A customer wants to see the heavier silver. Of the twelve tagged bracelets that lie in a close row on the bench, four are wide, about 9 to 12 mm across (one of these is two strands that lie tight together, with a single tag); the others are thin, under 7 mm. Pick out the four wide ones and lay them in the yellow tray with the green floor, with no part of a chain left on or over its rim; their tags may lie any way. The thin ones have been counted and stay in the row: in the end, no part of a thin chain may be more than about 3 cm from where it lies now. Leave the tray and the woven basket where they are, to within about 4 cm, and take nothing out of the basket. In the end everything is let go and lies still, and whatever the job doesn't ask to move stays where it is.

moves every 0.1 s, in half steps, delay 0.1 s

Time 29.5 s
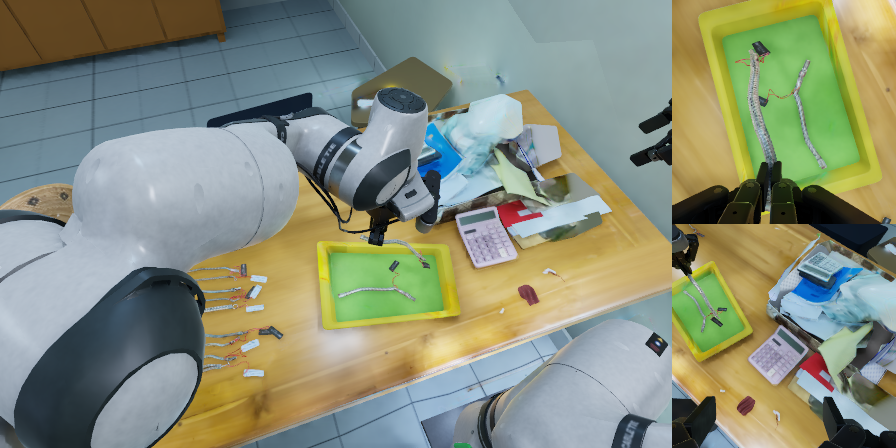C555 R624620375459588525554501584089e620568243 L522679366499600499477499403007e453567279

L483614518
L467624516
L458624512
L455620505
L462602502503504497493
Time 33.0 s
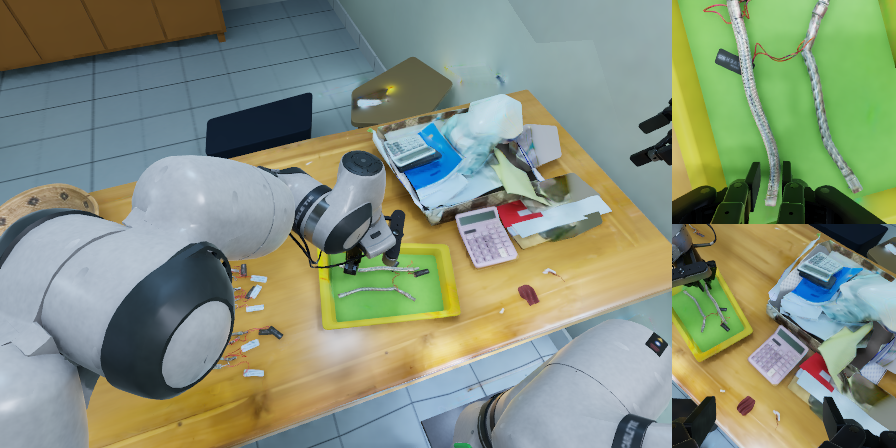C555 R624620375459588525554501584089e620568243 L511710369501600500477500403023e453577288

L449412466498492501500
L409410437497490503500
L373414415497488503500
L348434394495488503500
L336450383495488503500
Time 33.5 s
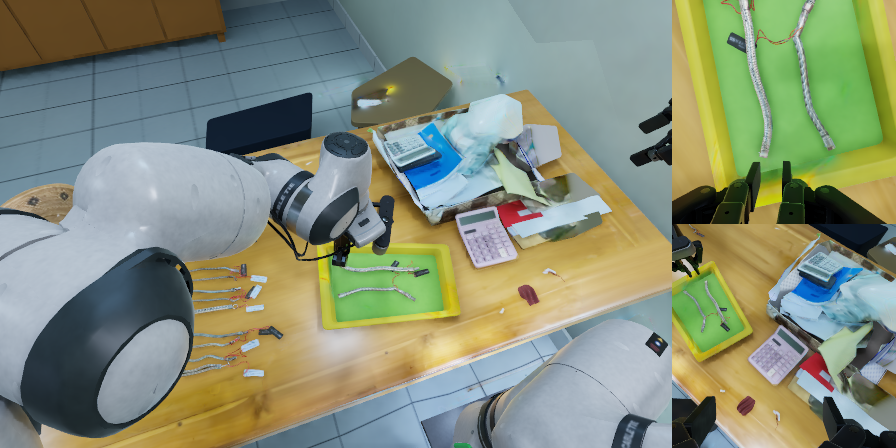C555 R624620375459588525554501584089e620568243 L502697366501600501483501401023e448566280

L336468378498488501500
L339480379502488501500
L343492382504488499500
L347498383504488499500
L346502387504488499500
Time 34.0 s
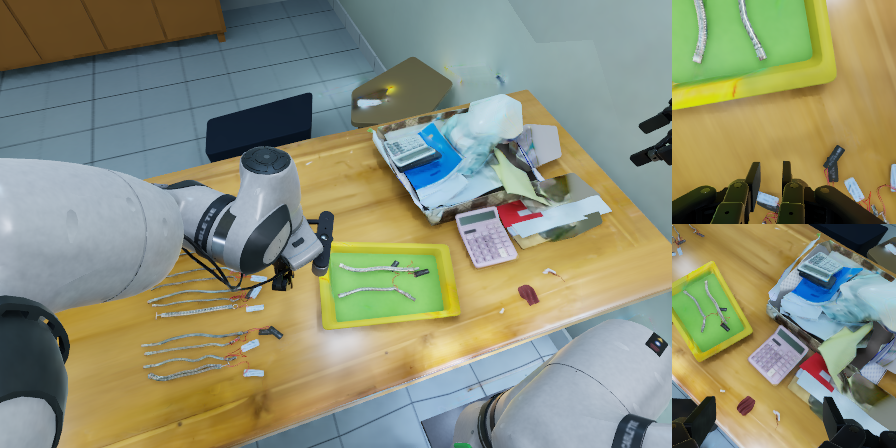C555 R624620375459588525554501584089e620568243 L472692348500600498492498400023e437553262

L347504391504490501500
L348508394506490502500
L349510396506490502500
L351512399506488502500
L353514399506488502500
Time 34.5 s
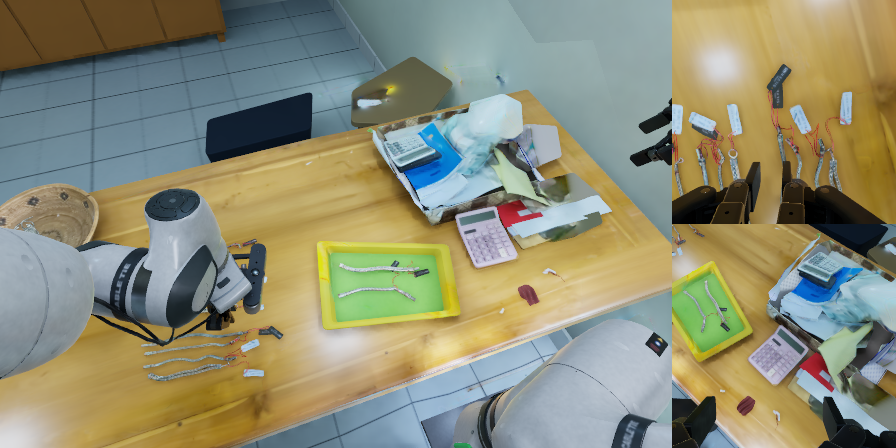C555 R624620375459588525554501584089e620568243 L444694330500600497501497400023e432547247

L356516402506490502500
L359518405506490502500
L373516415506492502500
L385516424504496501500
L409512439
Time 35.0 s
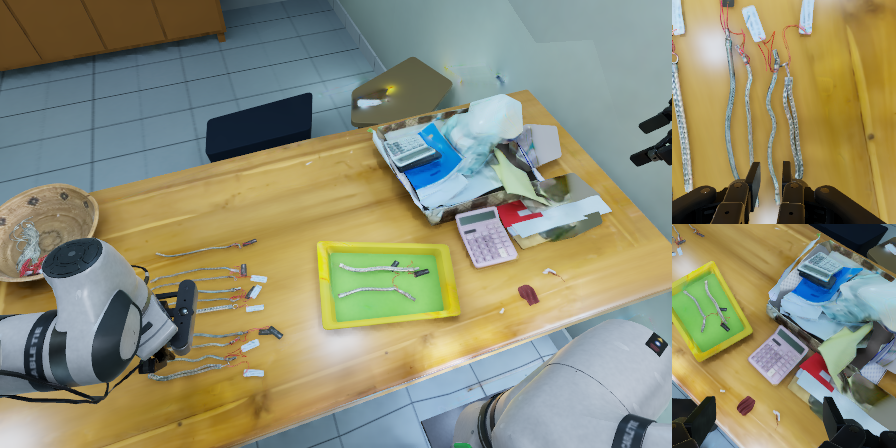C555 R624620375459588525554501584089e620568243 L417699313501600498509498400023e427545238

L424510451503502503500
L445506467505504505500
L460504477505506505500
L475502485503506505500
L486500492503506505500
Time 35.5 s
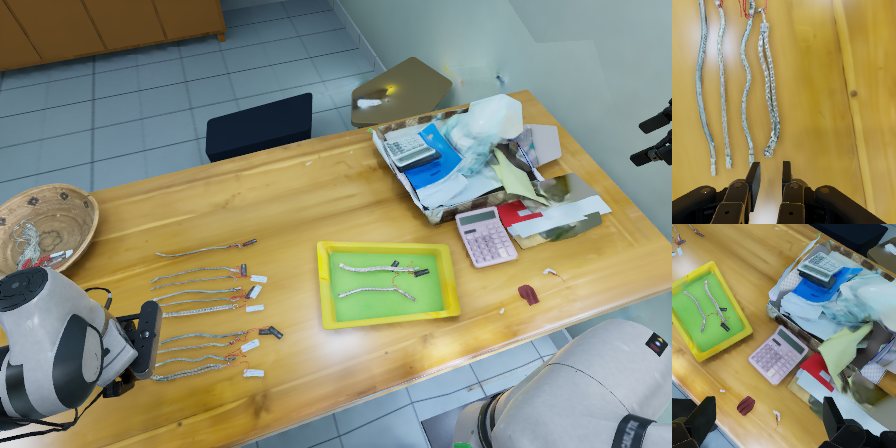C555 R624620375459588525554501584089e620568243 L405701305502600499511499401023e425545235

L489498495503506505500
L491498496503506505500
L491498496503504505500
L491498496503504505500
L491498496
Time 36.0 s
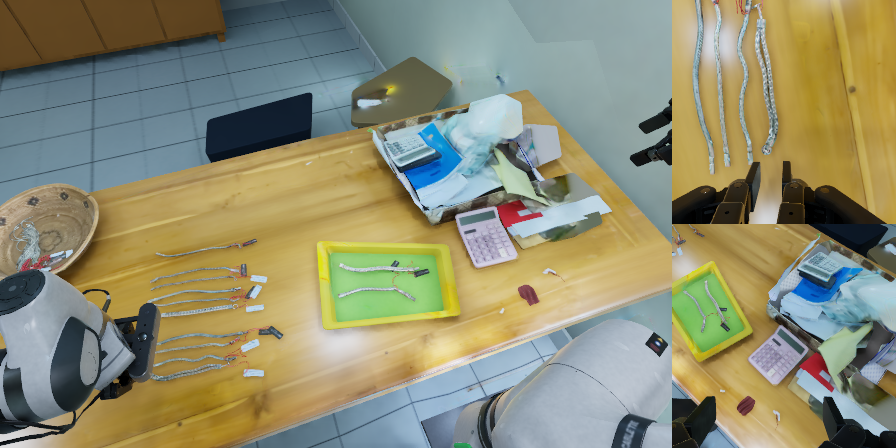C555 R624620375459588525554501584089e620568243 L404701305501600500509499400023e425545235

L495498497
hold
hold
hold
hold
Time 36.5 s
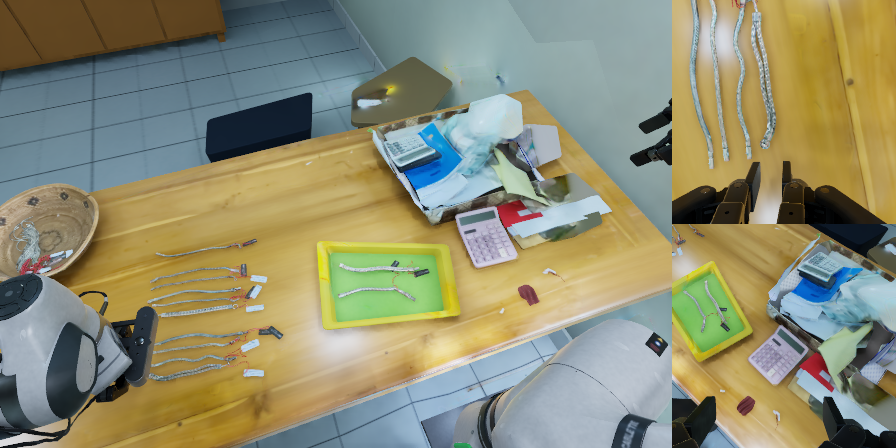C555 R624620375459588525554501584089e620568243 L403701304500600500508500400023e425544234

hold
hold
hold
hold
hold
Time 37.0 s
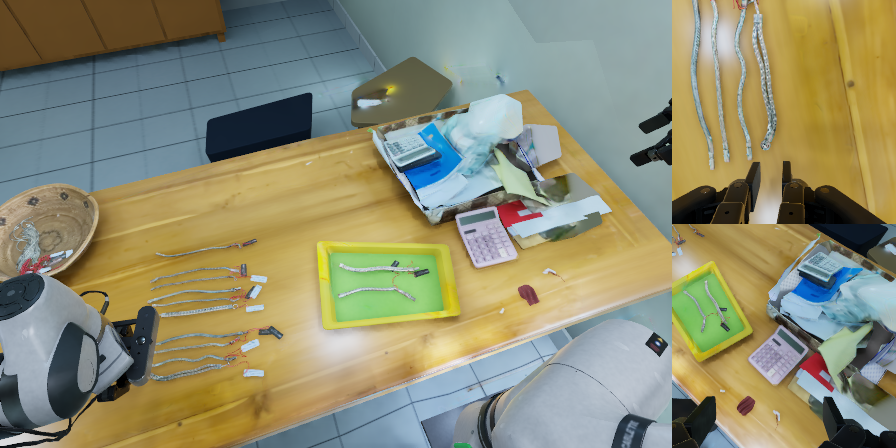C555 R624620375459588525554501584089e620568243 L404700304500600500509500400023e425545234

L514510504
L529520508
L545534510498498499500
L559548511
L551558509498496499500
L541564509
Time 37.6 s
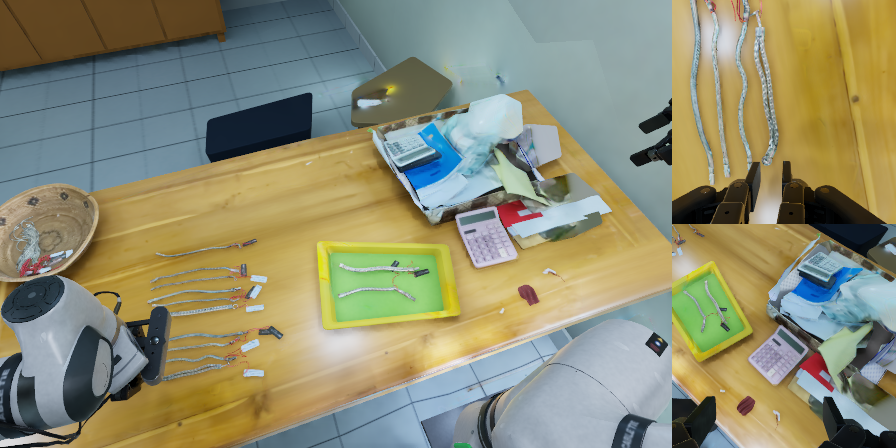C555 R624620375459588525554501584089e620568243 L409703305499600501509501400023e425545238

L524562504
L514556504
L507546504
L504536507
L503526511
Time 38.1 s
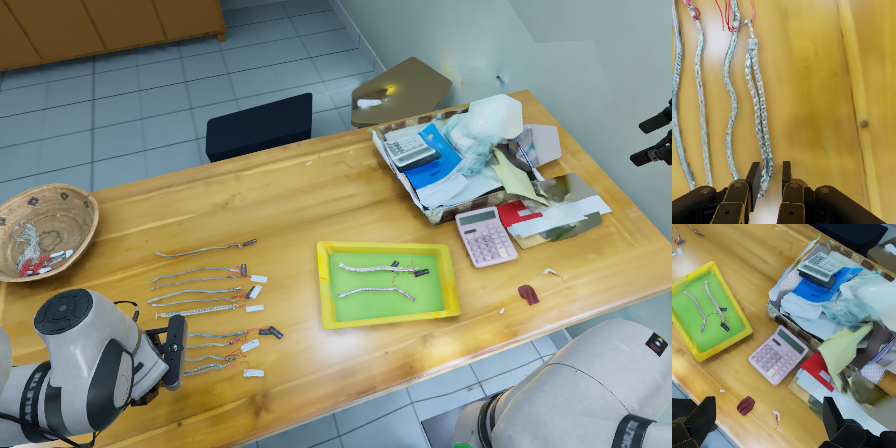C555 R624620375459588525554501584089e620568243 L413712305500600501511501401023e424547249

L501520513
L501518511
L501516511
L500514508
L500512508
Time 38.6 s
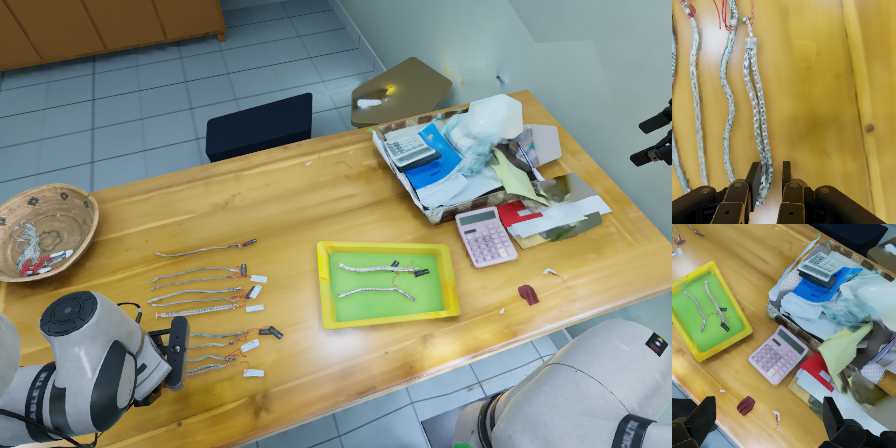C555 R624620375459588525554501584089e620568243 L413714305500600501511501401023e423548253

L500510508
L499510510
L499510510
L500508508
L501508504
L499504502
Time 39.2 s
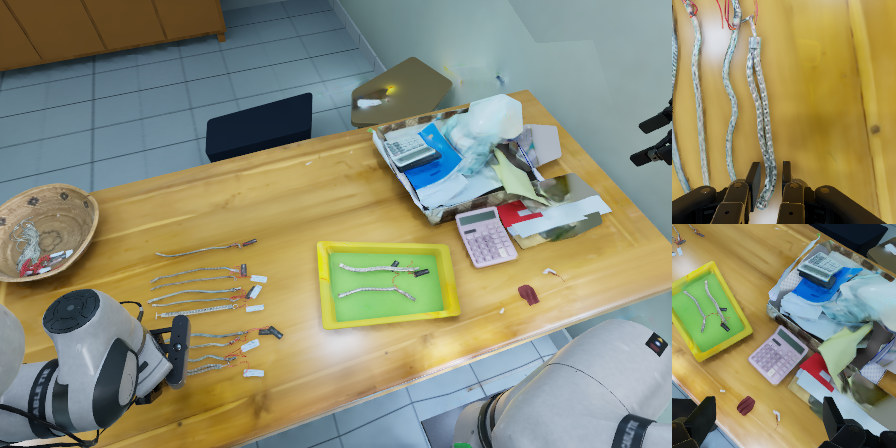C555 R624620375459588525554501584089e620568243 L413715306500600500511501401023e423549255

hold
hold
hold
hold
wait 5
L501496498500500500478
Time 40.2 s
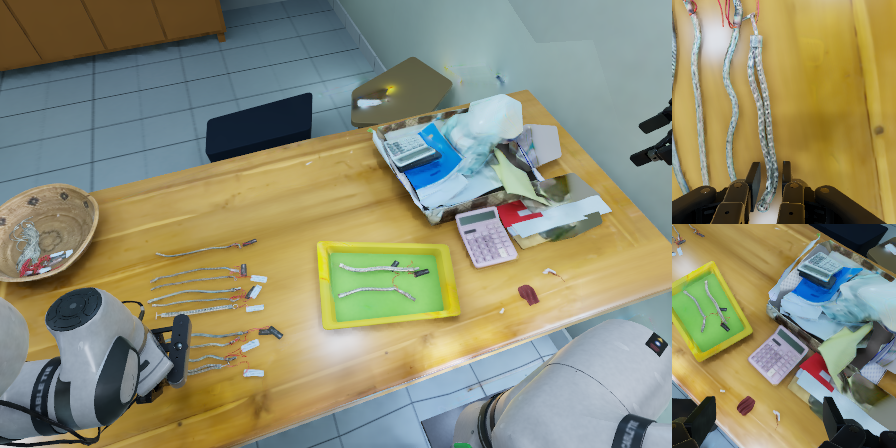C555 R624620375459588525554501584089e620568243 L413715306500600500511500401023e423549256

L501496498500500500478
L501496498500500500480
L501498496498500499490
L501486496498500499491
L501476496498500499491
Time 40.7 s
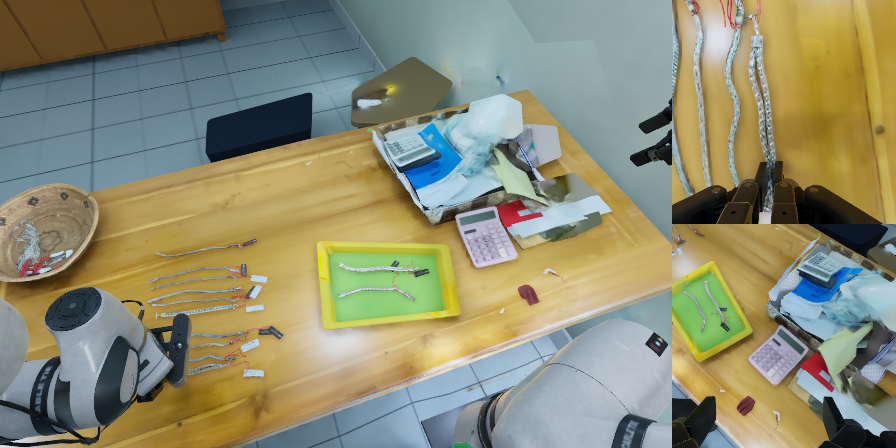C555 R624620375459588525554501584089e620568243 L413715307500600500511500401010e423549255

L505448495
L508424494
L519390497
L530362497
L546344498
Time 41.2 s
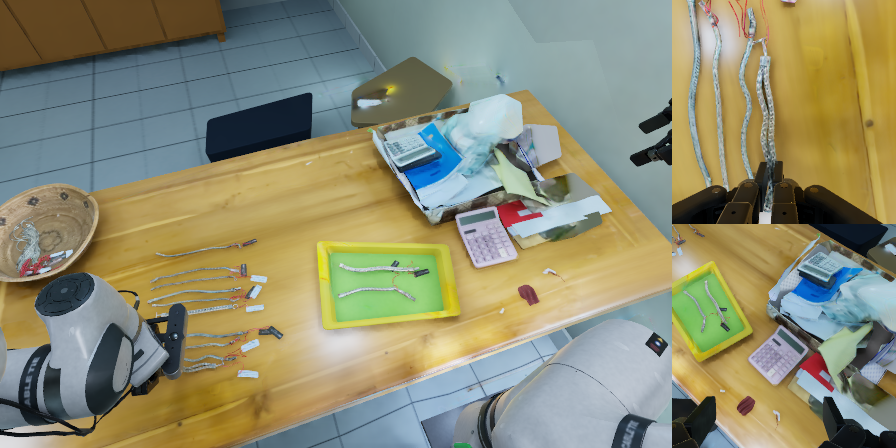C555 R624620375459588525554501584089e620568243 L413706308499600499511499401010e425546243

L558336499
L572336502
L581342505
L589352509
L594364512
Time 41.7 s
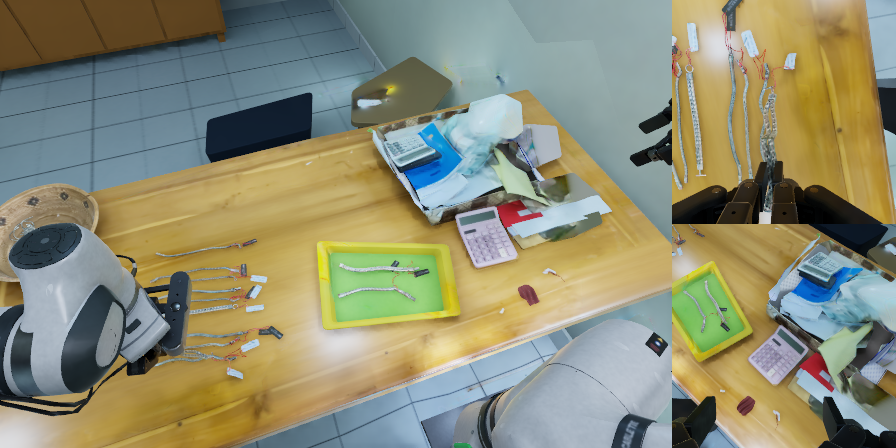C555 R624620375459588525554501584089e620568243 L425675310499600500510500400010e431547209

L588386513
L579404513
L563432510
L549452509
L534472505495498497491
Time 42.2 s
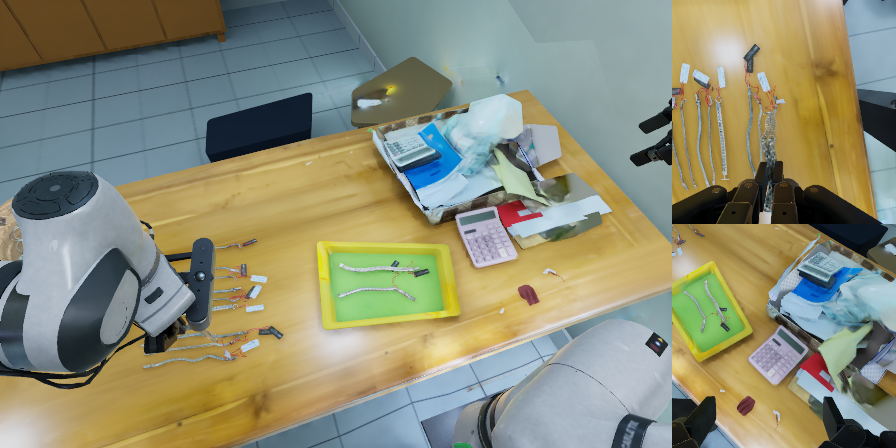C555 R624620375459588525554501584089e620568243 L437659312498600502510502401010e432550197

L522486502495498497491
L516492500495498497491
L515494500495498497491
L515494500495498497491
L515494500495498497491
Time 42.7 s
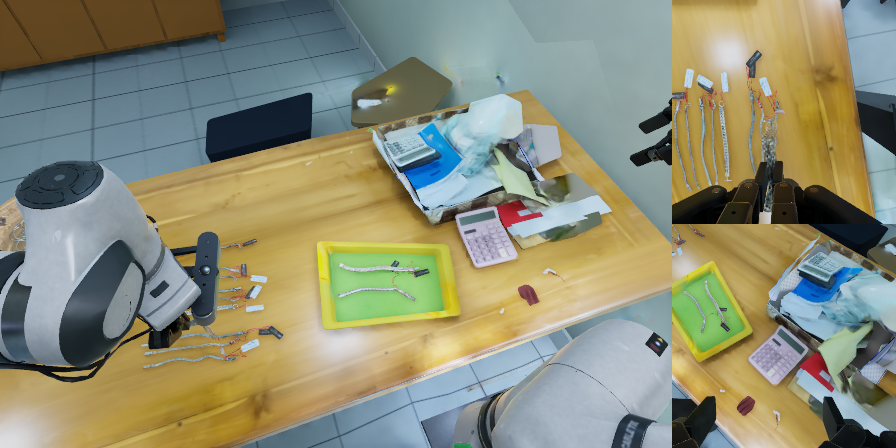C555 R624620375459588525554501584089e620568243 L438657312499600502510502401010e432550197

L512496501
L508498502
L503502503
L499504504
L497504503
